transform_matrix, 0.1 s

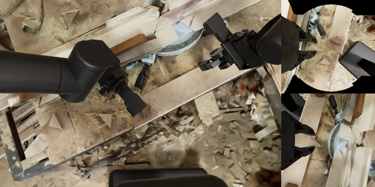R 517 -175 58, 28 26 -92, 67 -74 0, 49. L 394 144 80, 7 7 -100, -65 76 0, 35. Camera 157 14 846, 28 6 -96, 1 -100 -6
right matrix: 0.685 0.673 0.280 0.517 0.621 -0.740 0.259 -0.175 0.382 -0.003 -0.924 0.058; gripper: 0.049
left matrix: -0.752 -0.655 0.073 0.394 -0.651 0.756 0.068 0.144 -0.099 0.004 -0.995 0.080; gripper: 0.035

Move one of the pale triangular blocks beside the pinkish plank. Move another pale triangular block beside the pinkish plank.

right matrix: 0.610 0.753 0.247 0.487 0.699 -0.658 0.279 -0.163 0.372 0.002 -0.928 0.059; gripper: 0.030
left matrix: -0.785 -0.614 0.084 0.389 -0.611 0.789 0.067 0.114 -0.107 0.001 -0.994 0.091; gripper: 0.015
